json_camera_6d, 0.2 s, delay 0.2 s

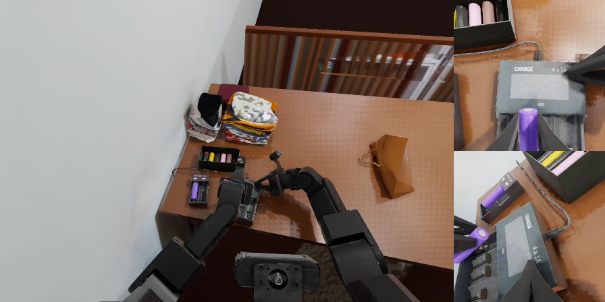R 108 117 972, -87 18 46, 41 -24 88, 0. L 36 128 923, 13 8 99, 97 20 -14, 17. Camera 871, -1 -63 -77
{"right": {"position": [0.108, 0.117, 0.972], "rotation": [-0.271, -0.953, -0.133, 0.415, -0.240, 0.878], "gripper": 0.000}, "left": {"position": [0.036, 0.128, 0.923], "rotation": [0.212, -0.976, 0.053, 0.969, 0.203, -0.140], "gripper": 0.017}}

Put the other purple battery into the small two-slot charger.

{"right": {"position": [0.114, 0.139, 0.982], "rotation": [-0.278, -0.957, -0.084, 0.432, -0.203, 0.879], "gripper": 0.000}, "left": {"position": [0.000, 0.098, 0.932], "rotation": [0.151, -0.985, -0.077, 0.987, 0.155, -0.047], "gripper": 0.000}}
